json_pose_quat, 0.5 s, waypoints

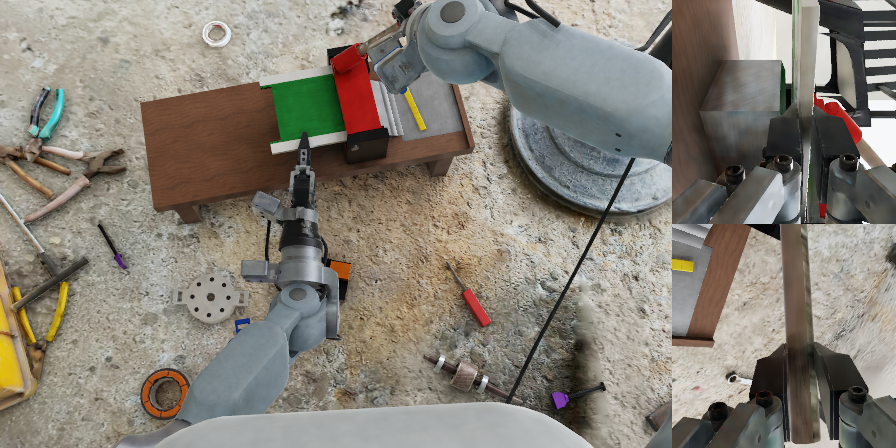R 682 -128 325, 61 8 -79, 64 55 54, 15. L 559 34 200, 100 -7 0, 0 1 100, 6. Camera 104 7 1197, 29 -2 -96, -5 -100 0
{"right": {"position": [0.682, -0.128, 0.325], "rotation": [0.266, 0.437, 0.839, 0.184], "gripper": 0.015}, "left": {"position": [0.559, 0.034, 0.200], "rotation": [0.519, 0.517, 0.483, 0.480], "gripper": 0.006}}

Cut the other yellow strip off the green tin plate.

{"right": {"gripper": 0.000}, "left": {"position": [0.558, 0.028, 0.199], "rotation": [0.520, 0.520, 0.480, 0.478], "gripper": 0.000}}
